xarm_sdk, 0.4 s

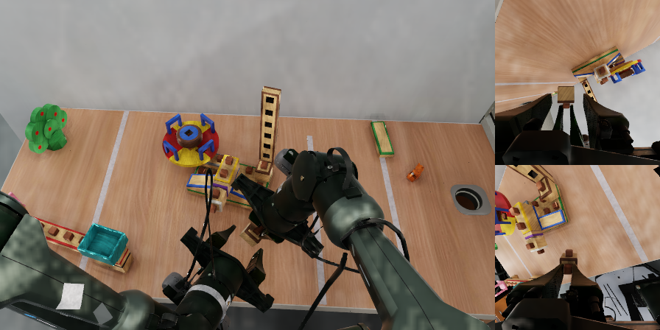R 188 -36 114, 15 34 -93, -51 -78 -37, 13. L 162 -7 99, 83 -28 -49, 49 78 38, 53. Camera -112 -31 712, 58 3 -81, 6 -100 0
right.set_servo_cartesian([187.7, -35.5, 114.4, -158.2, 3.3, -31.8])
right.set_gripper_position(109)
left.set_servo_cartesian([162.0, -6.7, 99.0, 142.2, 51.5, 116.8])
left.set_gripper_position(454)

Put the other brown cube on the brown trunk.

right.set_servo_cartesian([187.8, -35.5, 114.4, -158.2, 3.3, -31.9])
right.set_gripper_position(0)
left.set_servo_cartesian([171.3, -12.6, 88.3, 144.7, 51.2, 117.7])
left.set_gripper_position(459)
